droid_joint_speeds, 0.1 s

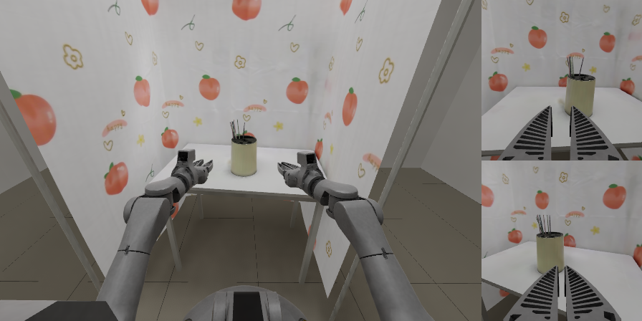R joints -80 -6 -2 -112 4 -38 13, 474 -150 203, 94 27 -20, 27 -96 0, 11. L joints 78 3 1 -111 -4 38 -9, 486 165 209, 96 -20 -20, -19 -98 3, 33. Base. Camera -241 25 594, 89 -1 -46, 0 -100 0

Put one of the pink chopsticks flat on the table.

[-0.25, -0.04, -0.12, -0.20, 0.04, 0.30, 0.12, 0.92, 0.26, -0.02, 0.11, -0.31, -0.11, -0.32, -0.16, 0.80, 0.000, 0.000, -0.01]
